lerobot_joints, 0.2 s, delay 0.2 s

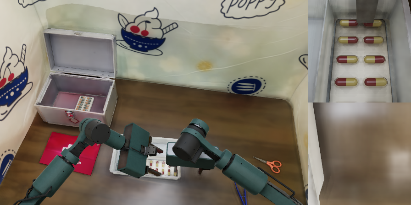R joints 143 -99 32 66 40 -102 -118, 427 -145 27, 0 0 -100, -7 -100 0, 73. L joints 43 115 -65 -50 -41 78 58, 440 -44 50, -5 -71 -71, -100 6 0, 71. Camera 63 -44 924, 58 2 -82, 4 -100 0
{"right_j1.pos": 142.8, "right_j2.pos": -98.9, "right_j3.pos": 31.8, "right_j4.pos": 66.1, "right_j5.pos": 40.3, "right_j6.pos": -102.3, "right_j7.pos": -117.5, "right_grip.pos": 85, "left_j1.pos": 42.7, "left_j2.pos": 115.5, "left_j3.pos": -64.9, "left_j4.pos": -50.1, "left_j5.pos": -40.7, "left_j6.pos": 77.5, "left_j7.pos": 58.0, "left_grip.pos": 83}

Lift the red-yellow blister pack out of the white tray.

{"right_j1.pos": 142.8, "right_j2.pos": -98.9, "right_j3.pos": 31.8, "right_j4.pos": 66.1, "right_j5.pos": 40.2, "right_j6.pos": -102.2, "right_j7.pos": -117.6, "right_grip.pos": 86, "left_j1.pos": 42.5, "left_j2.pos": 115.6, "left_j3.pos": -64.7, "left_j4.pos": -49.4, "left_j5.pos": -40.8, "left_j6.pos": 77.2, "left_j7.pos": 57.7, "left_grip.pos": 82}
